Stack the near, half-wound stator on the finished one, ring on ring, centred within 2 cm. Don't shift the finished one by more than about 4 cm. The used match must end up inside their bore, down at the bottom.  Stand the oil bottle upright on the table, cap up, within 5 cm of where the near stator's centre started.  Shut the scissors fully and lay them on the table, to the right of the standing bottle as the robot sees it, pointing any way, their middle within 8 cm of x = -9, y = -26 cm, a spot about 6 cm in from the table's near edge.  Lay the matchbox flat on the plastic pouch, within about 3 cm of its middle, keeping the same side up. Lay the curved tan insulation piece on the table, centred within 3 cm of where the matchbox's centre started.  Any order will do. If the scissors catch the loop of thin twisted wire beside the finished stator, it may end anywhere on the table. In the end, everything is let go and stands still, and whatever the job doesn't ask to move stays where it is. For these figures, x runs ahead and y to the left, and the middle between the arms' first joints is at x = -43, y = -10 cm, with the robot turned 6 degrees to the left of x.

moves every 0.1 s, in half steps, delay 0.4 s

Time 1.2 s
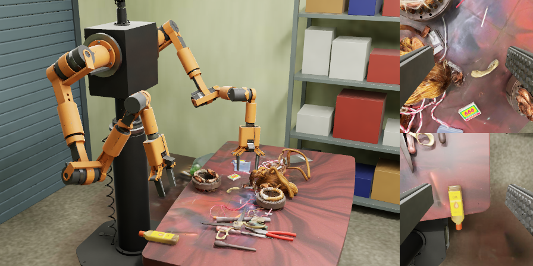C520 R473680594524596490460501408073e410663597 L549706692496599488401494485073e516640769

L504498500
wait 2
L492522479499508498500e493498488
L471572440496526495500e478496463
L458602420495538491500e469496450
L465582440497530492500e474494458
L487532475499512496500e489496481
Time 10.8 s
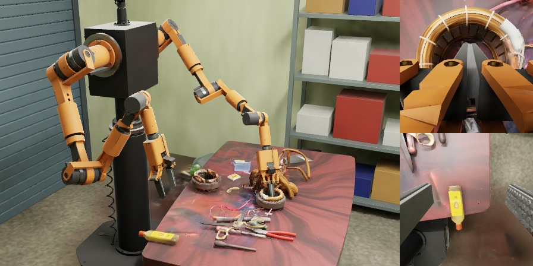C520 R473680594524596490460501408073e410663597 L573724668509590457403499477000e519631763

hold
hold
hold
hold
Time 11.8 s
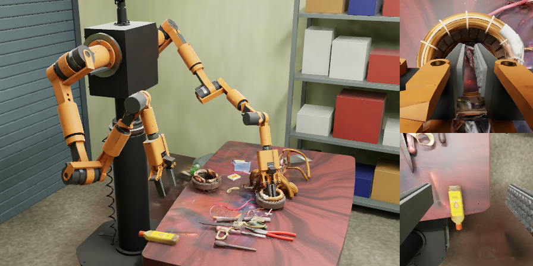C520 R473680594524596490460501408073e410663597 L573724667509590457403499476010e520630763

L497478510e513502525
L498478511e515500524
L500478511
L499478509
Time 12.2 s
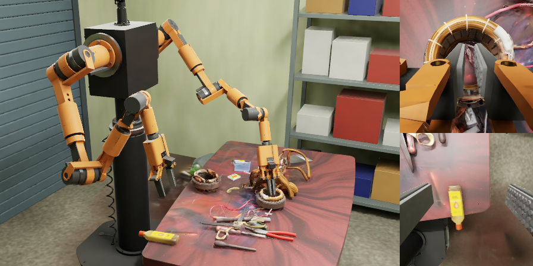C520 R473680594524596490460501408073e410663597 L573718669509590457403499476010e522633768

L498476507500500500540
L500478504500500500540
L501484502500500500534
L501488502500498500515
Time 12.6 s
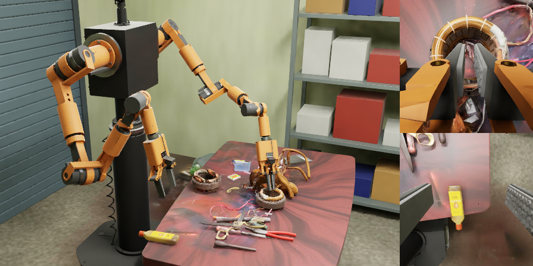C520 R473680594524596490460501408073e410663597 L572715672509590457403499476010e524633773

L498494501500498500505
L500498500
hold
hold
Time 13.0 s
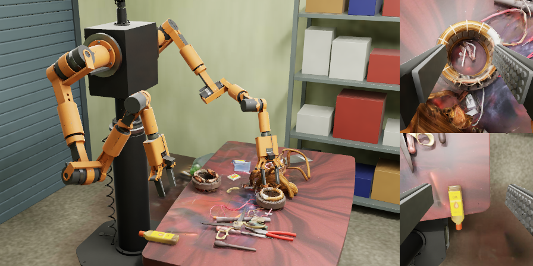C520 R473680594524596490460501408073e410663597 L572710672509590457403499476053e525633775

L491502503503504501500e499502503
L467508510503514501500e493514511
L437514521503524503500e488532526
L408518534504534505500e481544535
L388518548505542507500e474552544
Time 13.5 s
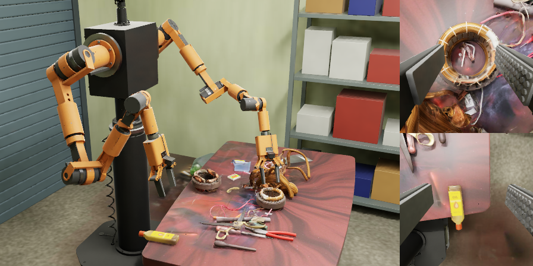C520 R473680594524596490460501408073e410663597 L572709673509590457403499476055e525634776

L373516560503550508500e467556550
L364508571500556506500e461560557
L363502585500558504500e456560561
L366494592497560503500e453556562
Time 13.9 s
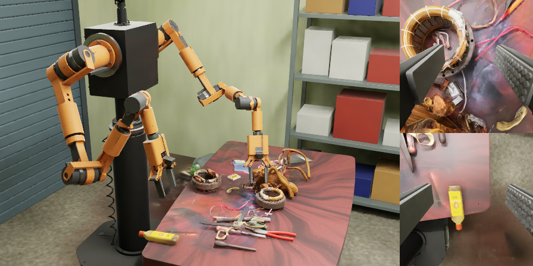C520 R473680594524596490460501408073e410663597 L556711678499591459400498499055e522640781

L372488598494558502500e451550563
L385486598492554503500e452544560
L402484592494548500500e457534552
L422486578494540500500e465526543
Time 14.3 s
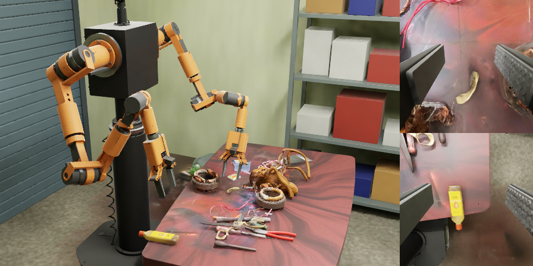C520 R473680594524596490460501408073e410663597 L531712692481591463407495536055e515651791

L443488559496530500500e473518531
L466492536498516501500e484510519
L490498512498506501500e494504507
hold
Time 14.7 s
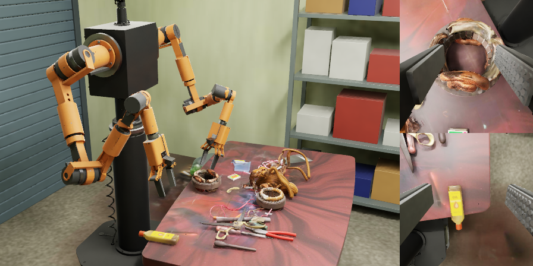C520 R473680594524596490460501408073e410663597 L504708714465589471433498574055e504661804

hold
hold
hold
L500506500
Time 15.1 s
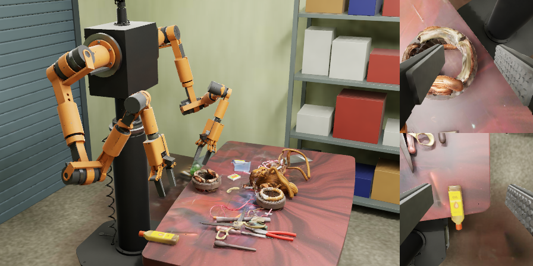C520 R473680594524596490460501408073e410663597 L498706721461588473442499581055e501663808

L500510500
L498516501
L497522499
L497524499
L499526498
L500526500
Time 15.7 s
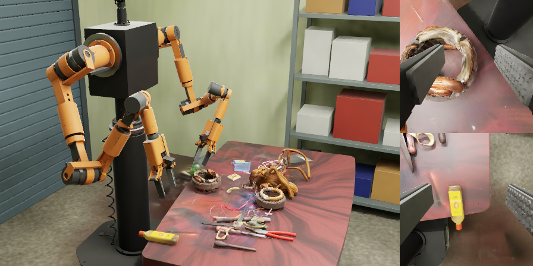C520 R473680594524596490460501408073e410663597 L498707721461588473442500582055e500663808

L498524501
L498524501
L500524500
L500524500
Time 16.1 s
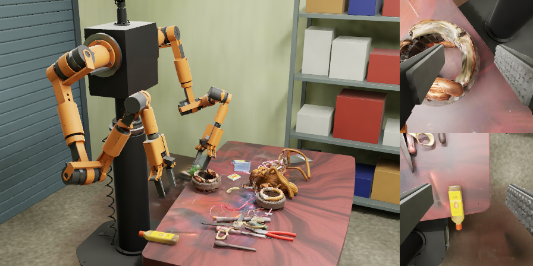C520 R473680594524596490460501408073e410663597 L498713721461588473442500581055e499664809

L500524500
L500524500
L500522500
L500512500
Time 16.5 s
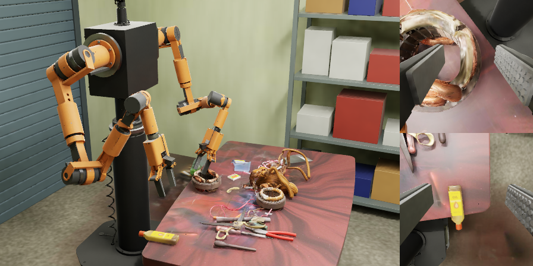C520 R473680594524596490460501408073e410663597 L498717721461588473442500581055e497665810

L500510500
L500514500
L500512500
L499508498
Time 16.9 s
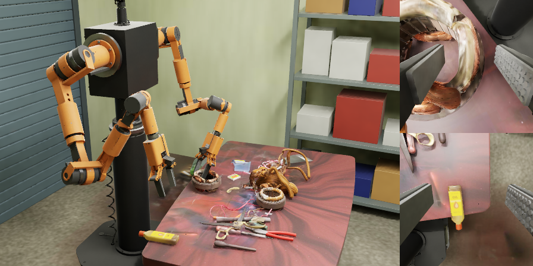C520 R473680594524596490460501408073e410663597 L498722721461588473442500581055e496666810

L500504500500500500460
L500502500500500500460
L498500501500500500460
L500500500500500500469
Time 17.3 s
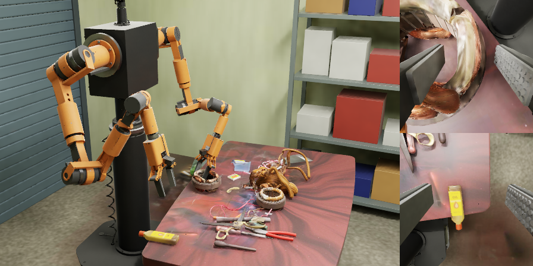C520 R473680594524596490460501408073e410663597 L498725721461588473442500581055e495666811

L500500500500500500469
L500500500500500500469
L500496500
L500490500
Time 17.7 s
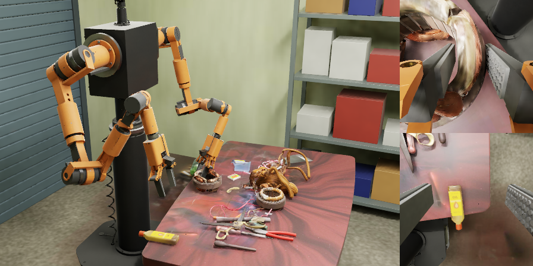C520 R473680594524596490460501408073e410663597 L498725720461588472441500581032e495666811

L500484500
L500478500
L499476503
L499474498
L501480497
L501486497
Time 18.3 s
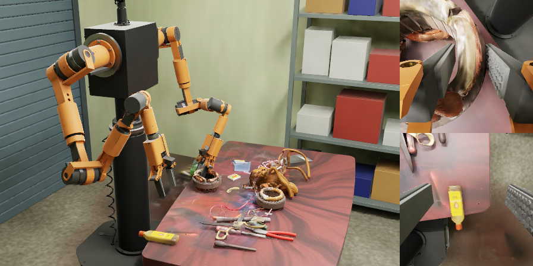C520 R473680594524596490460501408073e410663597 L497724722461588474441497581032e495666811

L500492496
L499496498
hold
hold
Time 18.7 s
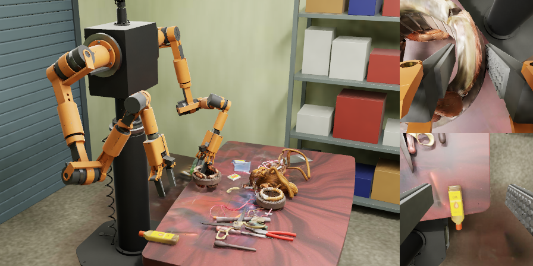C520 R473680594524596490460501408073e410663597 L497720722461589475441497581032e496665811

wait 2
L519494476499494498490e508496482
L563482421501474497490e529482440
L609462362502454495490e549462397
L632436327500446496490e558442368
L625418324497446497490e553428365
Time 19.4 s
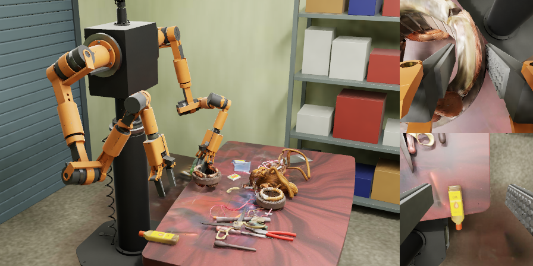C520 R473680594524596490460501408073e410663597 L497720722461588475441497581032e497665810

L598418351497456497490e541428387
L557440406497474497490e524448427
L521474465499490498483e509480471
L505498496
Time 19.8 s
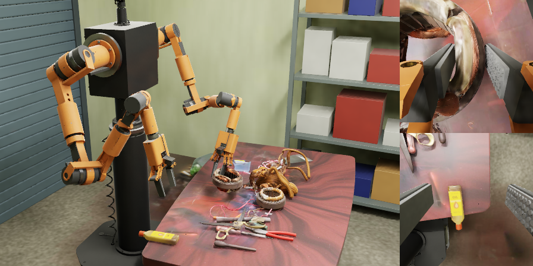C520 R473680594524596490460501408073e410663597 L517713697472590467419496559032e505658791

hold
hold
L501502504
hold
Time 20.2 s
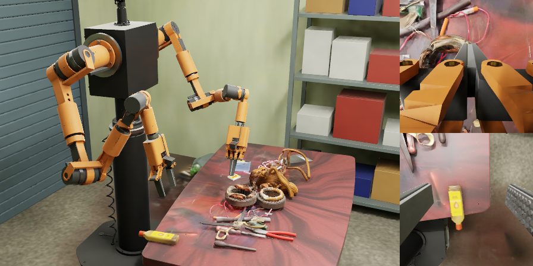C520 R473680594524596490460501408073e410663597 L531699674482589458409501540000e511647774

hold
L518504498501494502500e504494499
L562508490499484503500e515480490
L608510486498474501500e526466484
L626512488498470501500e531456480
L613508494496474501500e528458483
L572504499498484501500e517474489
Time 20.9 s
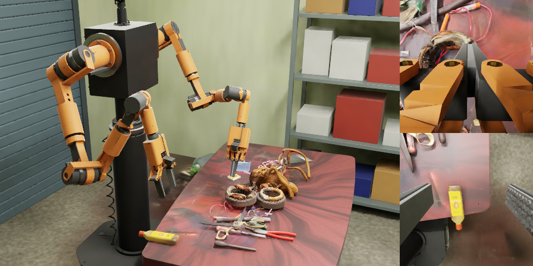C520 R473680594524596490460501408073e410663597 L534701674483589458407499537000e512646774

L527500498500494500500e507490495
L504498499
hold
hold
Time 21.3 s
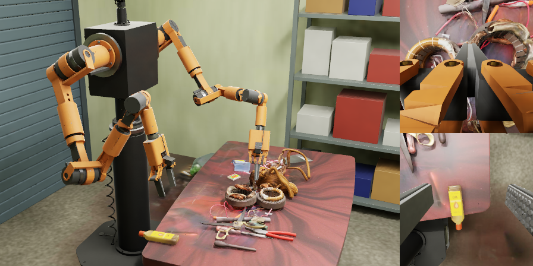C520 R473680594524596490460501408073e410663597 L556703672490588454402499519000e517639770

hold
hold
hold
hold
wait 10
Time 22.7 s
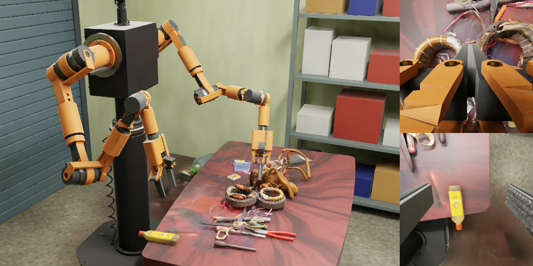C520 R473680594524596490460501408073e410663597 L560703672491589454401499517000e518637770

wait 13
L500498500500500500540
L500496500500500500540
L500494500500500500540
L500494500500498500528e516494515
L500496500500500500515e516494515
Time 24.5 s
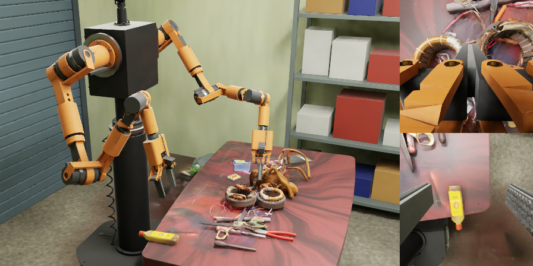C520 R473680594524596490460501408073e410663597 L560703672491589454401499517000e518637770

L503498501500502500507
hold
hold
hold
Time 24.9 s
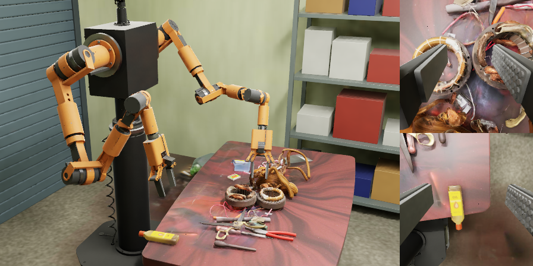C520 R473680594524596490460501408073e410663597 L559703672491589454401499516051e520636771

L463516503504508499500e487518505
L377546513511526496500e461552510
L316560521518540496500e441572513
L346546521514532497500e450554508
L433518510504512500500e476524505
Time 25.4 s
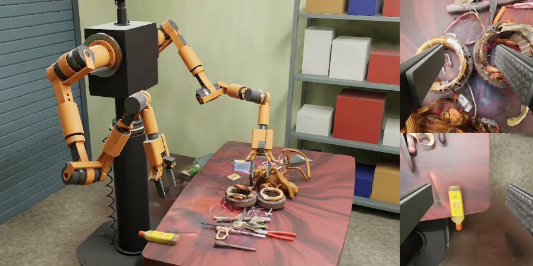C520 R473680594524596490460501408073e410663597 L560702672491589454401499517055e521636771

L489506504
hold
hold
hold
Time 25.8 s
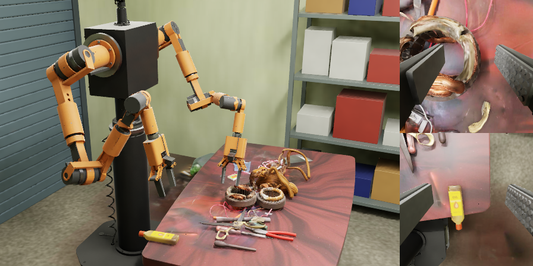C520 R473680594524596490460501408073e410663597 L528711675484592465408499539055e511647773

L500506500
L500510500
L501518502500502500500
L501524502e512496508
L501524502e512494508
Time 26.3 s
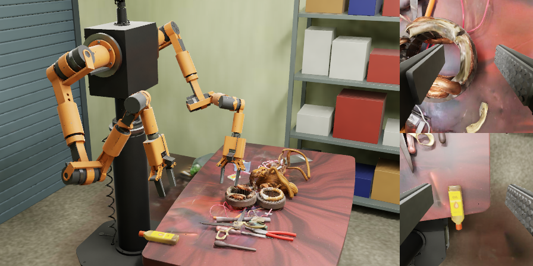C520 R473680594524596490460501408073e410663597 L528712675484592465408499539055e510648774

L501526504
L503524501
L500524500
L500524500
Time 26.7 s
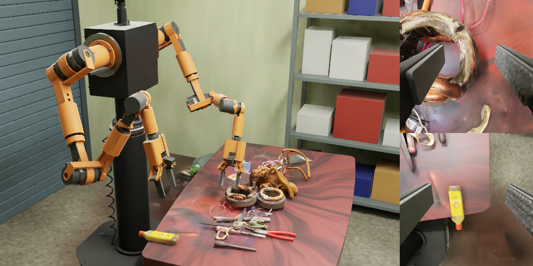C520 R473680594524596490460501408073e410663597 L528715675484592465408499540055e511648774

L500524500
L500520500
L500518500
L500514500
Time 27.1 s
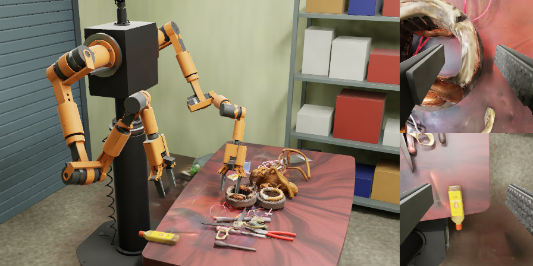C520 R473680594524596490460501408073e410663597 L529721676484592465408499539055e511648775

L500508500
L500504500500502500460
L500502500500502500460
L500500500500500500460
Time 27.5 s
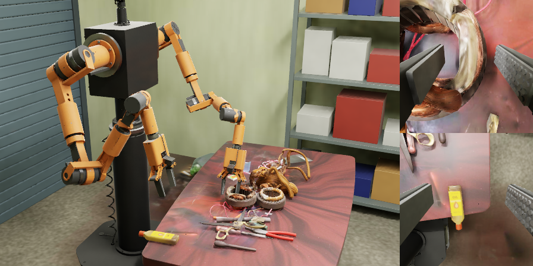C520 R473680594524596490460501408073e410663597 L529725676484592466408499540055e510649774

L500500500500500500470
L500500500500500500470
L502500499500500500470
L500494500
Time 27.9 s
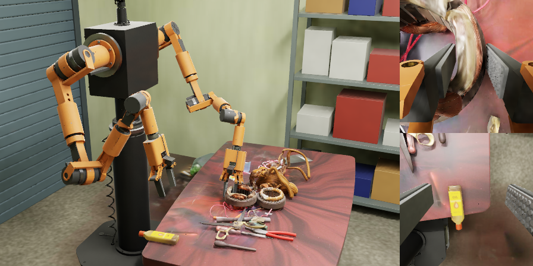C520 R473680594524596490460501408073e410663597 L529726676484592466409499540031e510649774

L500490500
L499482498
L497476499
L500476500
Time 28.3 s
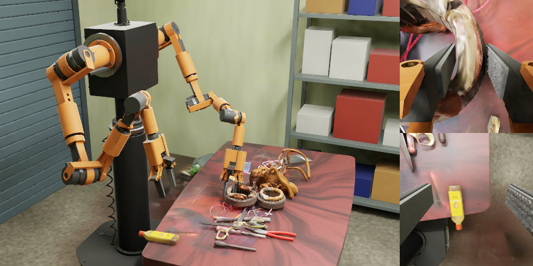C520 R473680594524596490460501408073e410663597 L529726676484593466409499541031e510649774

L502476499
L501472497
L500472496
L500474496
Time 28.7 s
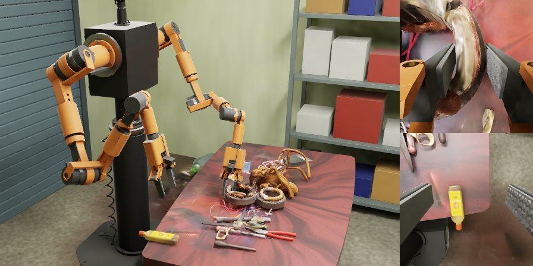C520 R473680594524596490460501408073e410663597 L528724677483593468408497540030e510648775

L500474496
L501472497
L501472497e514490503
L500472496
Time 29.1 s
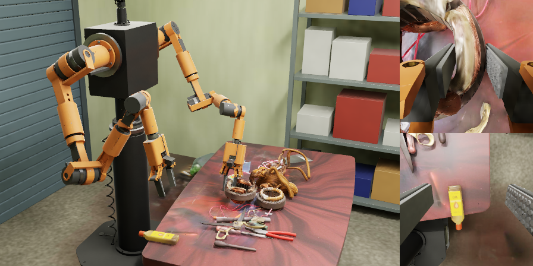C520 R473680594524596490460501408073e410663597 L528719678483593468408497540030e511648775

L501472497
L501474497
L503474497
L503472497
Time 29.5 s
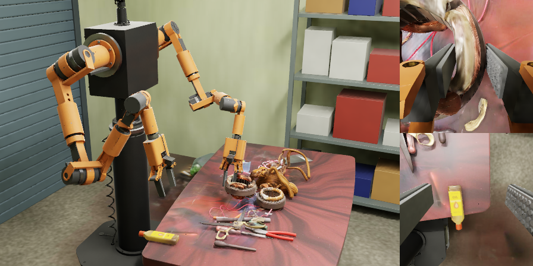C520 R473680594524596490460501408073e410663597 L528714677483593468408497539030e513646775

L500472496
L500478496
L501484497
L501490497
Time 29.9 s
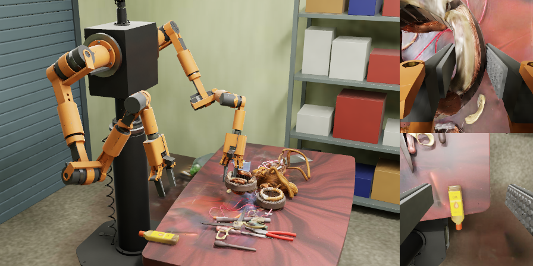C520 R473680594524596490460501408073e410663597 L528708677483593468408497540030e515645775

L500494496
L500496496
hold
hold
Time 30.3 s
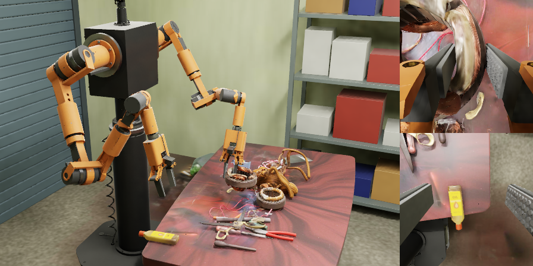C520 R473680594524596490460501408073e410663597 L529705677483593468408497540030e516644775

hold
L516500496499496498490e503496497
L555502488499488498490e510482486
L598502483502478499490e517464472
L619498482502472499490e522452466
L614496486499472498490e521452469
L591496492497478499490e517460477
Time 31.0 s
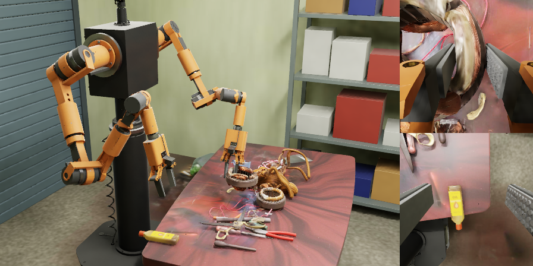C520 R473680594524596490460501408073e410663597 L529704677484593467408498539030e516643775

L554498497498486501490e509472484
L518498498e503488490
hold
hold
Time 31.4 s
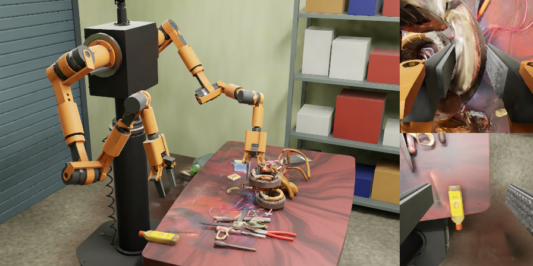C520 R473680594524596490460501408073e410663597 L555705673492593465402498519030e520634768

hold
hold
L503504497
L502510495
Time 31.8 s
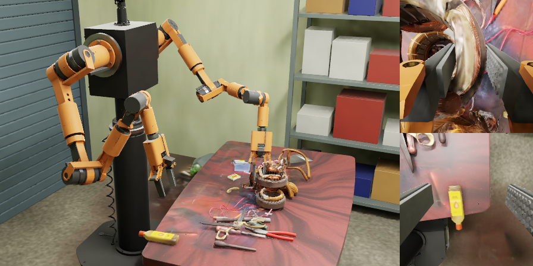C520 R473680594524596490460501408073e410663597 L559705673493593464401498515030e521631766

L502516493
L504520492e509482495
L502520495e513484500
L502520499
L501516502
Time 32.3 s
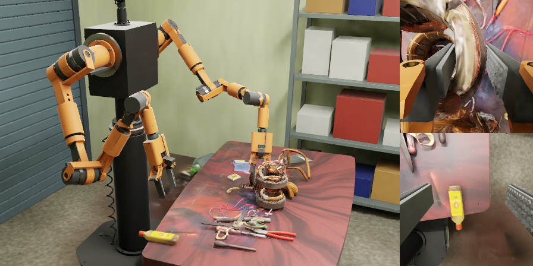C520 R473680594524596490460501408073e410663597 L559707672493593464401498515030e521631766

L500510500
L498508501501500502521
L498504501500500500521e507492502
L501502502502500499519
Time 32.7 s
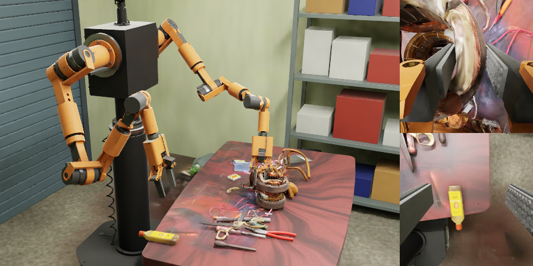C520 R473680594524596490460501408073e410663597 L560710671493593463401499515030e522629765

L500504504503500501506
hold
L497504503
hold
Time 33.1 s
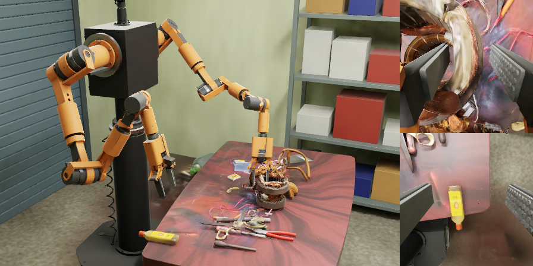C520 R473680594524596490460501408073e410663597 L560710670494593463401499516047e523628765

L501496502
L500490500
L500484500
L500480500
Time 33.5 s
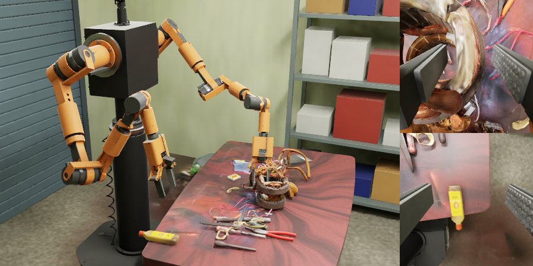C520 R473680594524596490460501408073e410663597 L561710670493593463401499516049e523627765

L501478502
L499478503e516490515
L498478501e517488513
L500478500
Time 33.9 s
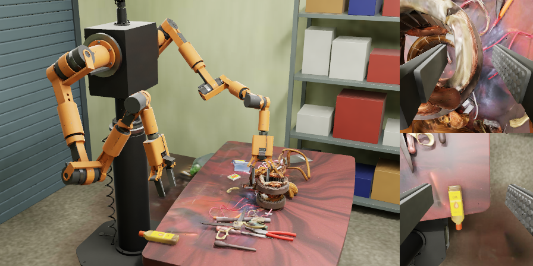C520 R473680594524596490460501408073e410663597 L560708670493593463401499515049e524627765

L501478502
L501478502
L500482500
L500486500
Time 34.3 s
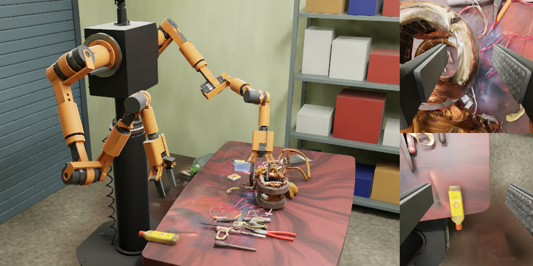C520 R473680594524596490460501408073e410663597 L560703670493593463401499515049e526625767

L500494500
hold
hold
hold
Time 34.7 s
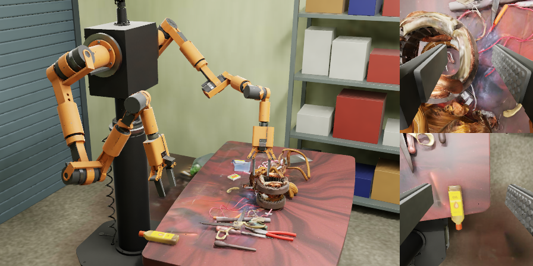C520 R473680594524596490460501408073e410663597 L560698670493593463401499515049e527624767

L494502502499500498500
L489502500499502496500
L481500501498504494500
L477500502499504492500
L475502501499506492500
